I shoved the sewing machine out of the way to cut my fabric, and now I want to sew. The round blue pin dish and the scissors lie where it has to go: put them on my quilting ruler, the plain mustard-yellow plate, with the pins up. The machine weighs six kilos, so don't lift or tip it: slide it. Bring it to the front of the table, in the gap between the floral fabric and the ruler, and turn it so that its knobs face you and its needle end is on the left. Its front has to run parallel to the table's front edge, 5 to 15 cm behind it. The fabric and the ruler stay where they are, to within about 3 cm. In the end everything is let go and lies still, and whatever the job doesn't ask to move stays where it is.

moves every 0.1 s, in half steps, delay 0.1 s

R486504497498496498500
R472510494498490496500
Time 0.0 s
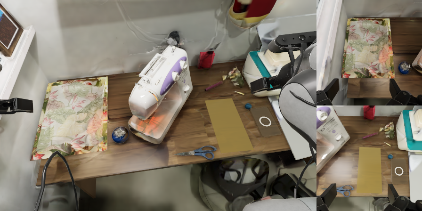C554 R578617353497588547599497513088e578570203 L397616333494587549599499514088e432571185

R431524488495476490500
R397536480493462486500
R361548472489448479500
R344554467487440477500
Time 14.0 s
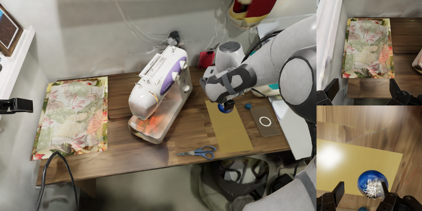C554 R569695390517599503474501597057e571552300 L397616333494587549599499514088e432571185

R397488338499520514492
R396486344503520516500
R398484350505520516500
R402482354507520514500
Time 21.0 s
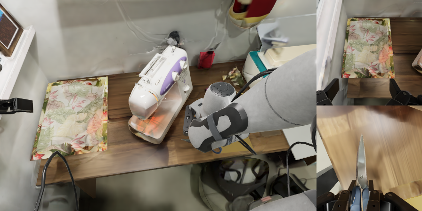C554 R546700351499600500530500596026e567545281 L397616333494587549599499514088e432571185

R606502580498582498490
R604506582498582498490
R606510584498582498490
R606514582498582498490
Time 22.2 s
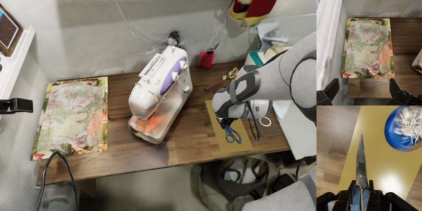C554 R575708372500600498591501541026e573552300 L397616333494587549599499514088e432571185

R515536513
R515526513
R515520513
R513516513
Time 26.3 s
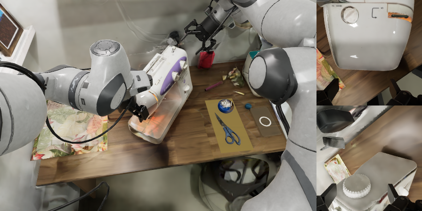C554 R528652445439579496574555461088e574577330 L471663358505599510588500453088e427543253

R464492506500500508500
R470492506500500508500
R470492504500500508500
R470494502500498508500
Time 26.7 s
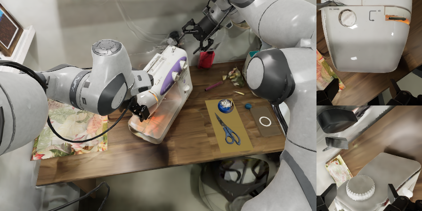C554 R527652446439579496574555460088e573578330 L471663358505599510588500452088e427543253

R470494500500498508500
R474496501500498506500
R480498499
R488498497
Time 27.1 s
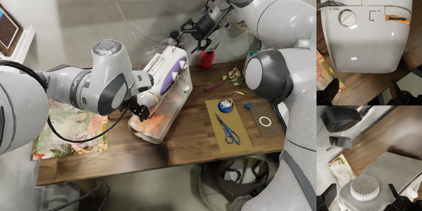C554 R524651446437577496572557460088e572578331 L471663358505599510588500452088e428543253

R496498498
hold
R504498498
R504500496
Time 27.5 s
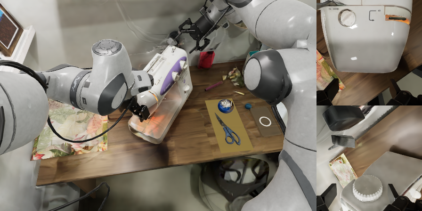C554 R523651446437577496572557460088e572579331 L471663358505599509588500452088e428543253

R504500496
R504500496
R504500496
R504500498
R504500498
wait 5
R494508496 L504502504
R488518491 L508506506
R481530487 L513508515
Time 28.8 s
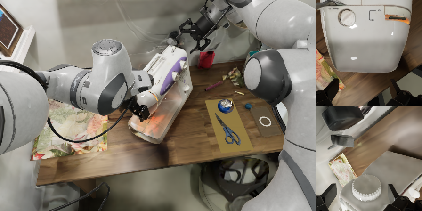C554 R523651446437577496572557461088e572579331 L471663358505599509588500452088e428543254

R473542483 L521514521
R469542486 L523514525
R466538490 L523516527
R468532494 L521514527
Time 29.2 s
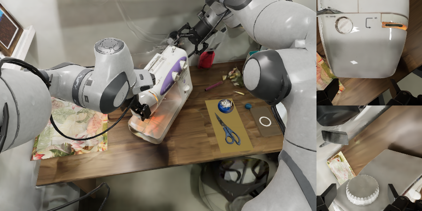C554 R521656444436577494572557461088e571579331 L473663360505599509587500451088e428544256

R470528496 L519512527
R476524499 L515510523
R480520501 L513510519
R486514503 L509508513
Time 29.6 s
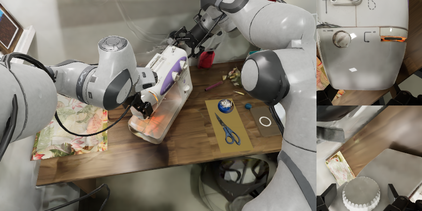C554 R518659443436577494572557461088e570579331 L474664363506599509587500450088e429544258

R488510503 L508508508
R490510503 L508508506
R490508503 L508508506
R490508503 L506508506
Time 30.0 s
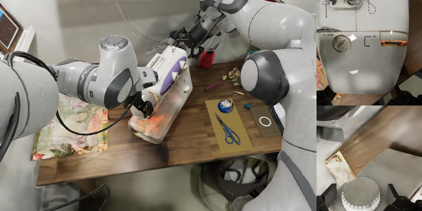C554 R518660443436577494572557461088e570579331 L475664363505599509587500451088e429544259

R490508503 L506506504
R492506502 L502504504
R494504500
hold
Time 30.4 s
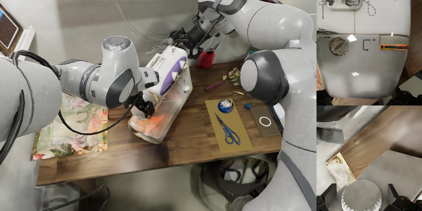C554 R516661444436577496572557461088e570579331 L476665364505599509588500452088e429544261

R502496498
R504496498
R504494496
R502496496
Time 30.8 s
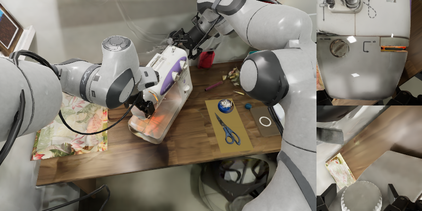C554 R516661444437577496572557461088e569578331 L476665364505599509588500452088e429545261

R502496496
R502498498
hold
hold
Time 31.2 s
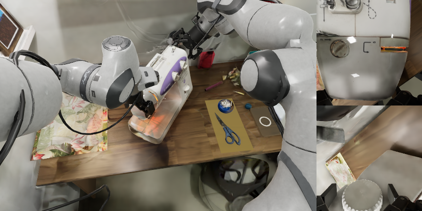C554 R516661443437577496572557461088e569578330 L476665364505599509588500452088e429545261

hold
R502500500500500500460 L498500498500500500460
R502500500500500500460 L498500498500500500460
R502500500500500500460 L498500498500500500460
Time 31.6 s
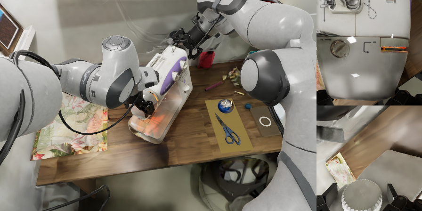C554 R516661443437577496572557461076e569578330 L476665364505599509588500452084e429544261

R502500500500500500460 L500500498500500500460
R502500500500500500460 L500500498498500500460
R500500500500500500460
R500500500500500500460
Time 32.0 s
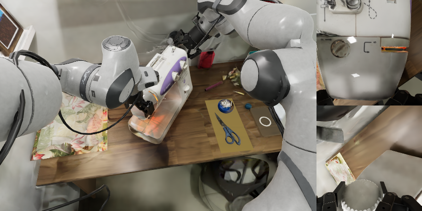C554 R516661443437577496572557461063e570578330 L476665364505599509588500452085e429544261

R500500500500500500460
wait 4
R499480488498498502490 L491484516502498500490
R497462476496496504490 L484468533506496498490
R498454470496494504490 L482462541508496498490
R498446466494494504490 L477454549510496499490
R498442462494494506490 L475450553510496499490
R500438456494494506490 L471446559512498499490
R503434452494496506490 L469444560512498499490
R505432448492498506490 L466442564512500499490
R509430444492498506490 L464440566514502499490
